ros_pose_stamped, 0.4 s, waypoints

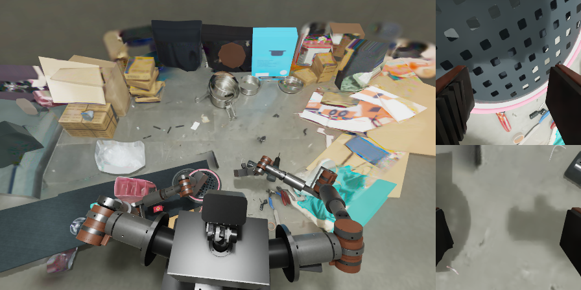R 533 -103 213, 43 27 -86, 33 -94 -13, 71. L 392 136 240, 29 -26 -92, 77 -50 39, 45. Camera -193 10 1540, 57 4 -82, 9 -100 2
right_pose: {position: {x: 0.5334, y: -0.1033, z: 0.2135}, orientation: {x: -0.954, y: -0.145, z: -0.241, w: 0.104}}
right_gripper: {position: 0.0711}
left_pose: {position: {x: 0.3924, y: 0.1362, z: 0.2400}, orientation: {x: 0.863, y: 0.464, z: 0.068, w: 0.188}}
left_gripper: {position: 0.0448}

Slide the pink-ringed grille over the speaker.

right_pose: {position: {x: 0.5517, y: -0.2398, z: 0.1784}, orientation: {x: -0.950, y: 0.020, z: -0.310, w: 0.010}}
right_gripper: {position: 0.0717}
left_pose: {position: {x: 0.4108, y: 0.0457, z: 0.2319}, orientation: {x: 0.789, y: 0.612, z: 0.021, w: 0.052}}
left_gripper: {position: 0.0445}
